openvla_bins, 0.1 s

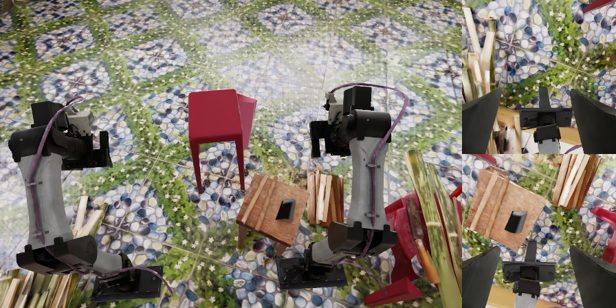R 292 -3 795, -3 10 99, 100 -6 4, 87. L -408 31 786, 1 8 100, 100 -7 0, 87. Camera 1234, -2 -56 -83

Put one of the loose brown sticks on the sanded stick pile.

124 133 134 123 130 133 140 128 128 128 128 128 128 255
